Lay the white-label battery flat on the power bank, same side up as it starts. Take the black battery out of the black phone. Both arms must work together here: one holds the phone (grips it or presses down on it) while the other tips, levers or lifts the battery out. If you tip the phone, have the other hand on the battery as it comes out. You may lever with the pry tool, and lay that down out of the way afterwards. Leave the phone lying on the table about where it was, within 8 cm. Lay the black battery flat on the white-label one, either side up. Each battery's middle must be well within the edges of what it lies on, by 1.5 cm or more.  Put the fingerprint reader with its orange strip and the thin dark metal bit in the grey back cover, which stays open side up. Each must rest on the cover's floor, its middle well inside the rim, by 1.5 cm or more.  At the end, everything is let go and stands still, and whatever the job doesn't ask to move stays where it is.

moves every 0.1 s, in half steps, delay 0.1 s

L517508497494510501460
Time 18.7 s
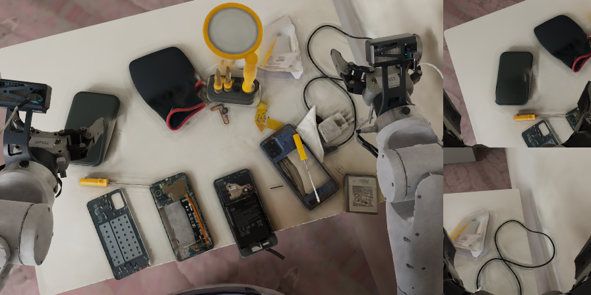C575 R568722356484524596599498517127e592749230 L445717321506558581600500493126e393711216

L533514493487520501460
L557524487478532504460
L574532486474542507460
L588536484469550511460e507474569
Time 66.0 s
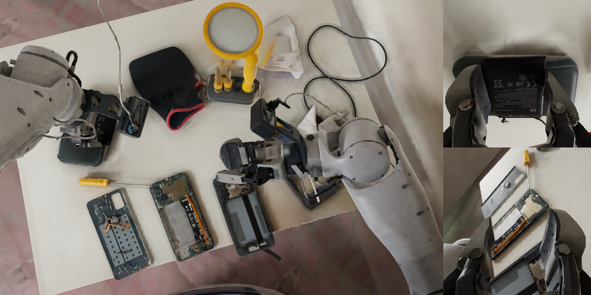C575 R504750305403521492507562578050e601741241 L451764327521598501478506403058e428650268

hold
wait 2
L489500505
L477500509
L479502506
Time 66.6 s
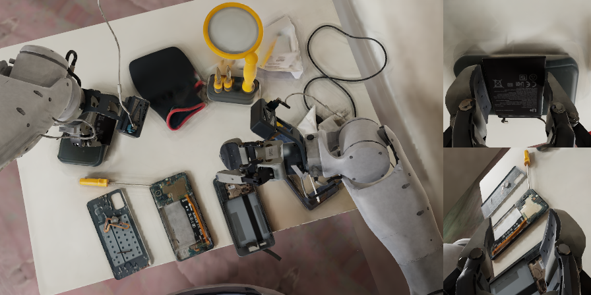C575 R504750305403521492507562578050e601741241 L450763327521598502478506403058e428650268

L488504499
L497502498
L497502498
L497502498
L497502498
hold
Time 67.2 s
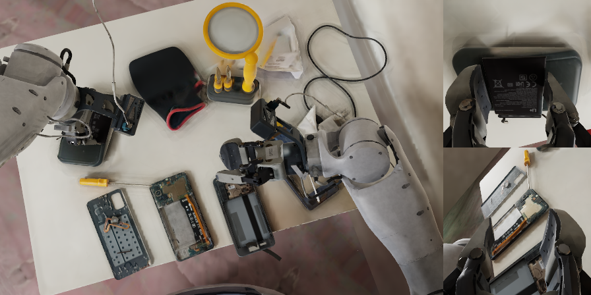C575 R504750305403521492507562578050e601741241 L448764328521598502478506403058e427650268

hold
hold
hold
L500500500500500500522
L500500500500500500522
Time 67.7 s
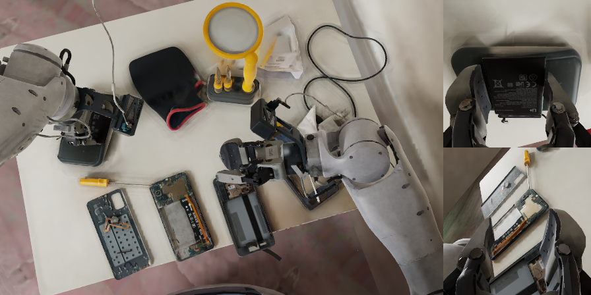C575 R504750305403521492507562578050e601741241 L448764328521598502478506403060e427650268

L500500500500500500518
L500500500500500500505
L503476499
L506450499e514460490
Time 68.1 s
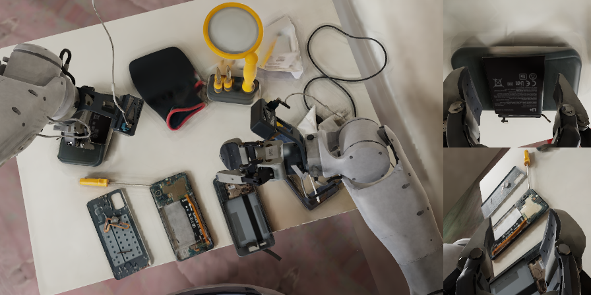C575 R504750305403521492507562578050e601741241 L448763327521598501478506403079e428649267

L522428500e520444484
L535424494
L538438494
L531452497
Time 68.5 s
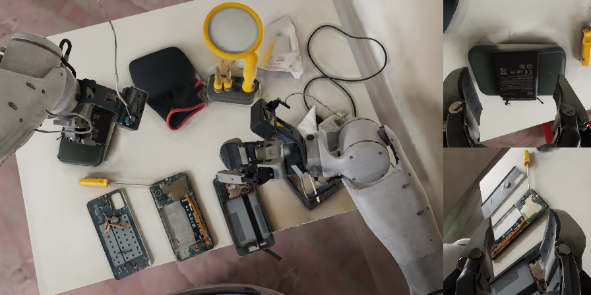C575 R504750305403521492507562578050e601741241 L452751326521598501479506402079e430641265

L518474498
L510490499e513490499
L504498501e512494501
hold
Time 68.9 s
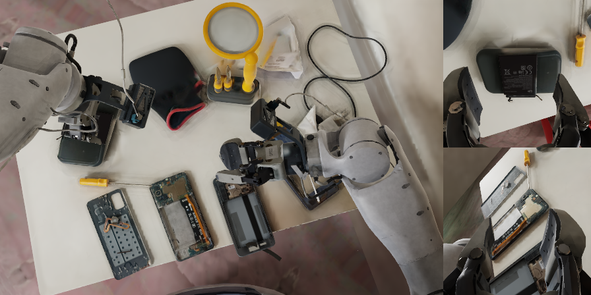C575 R504750305403521492507562578050e601741241 L455746326521598501478506403079e432637263

hold
L503498502
hold
hold
hold
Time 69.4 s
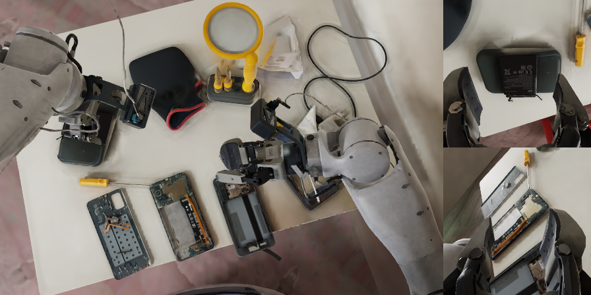C575 R504750305403521492507562578050e601741241 L455746326521598501478506403079e432637263

hold
hold
hold
hold
